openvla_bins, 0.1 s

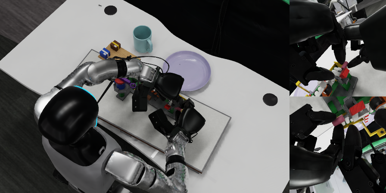R 125 47 1438, -23 -27 94, 50 -86 -13, 10, tips -8 76 129, -6 95 127, -48 45 62. L 84 16 1404, 11 34 93, -82 -50 28, 25, tips 6 -72 131, 7 -101 130, -40 -46 63. Camera 1383, 0 -50 -86

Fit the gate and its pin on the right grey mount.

129 129 128 128 128 128 0 128 128 128 128 128 128 128 128 128 128 128 128 128 128 128 81 128 128 128 128 128 128 128 128 128
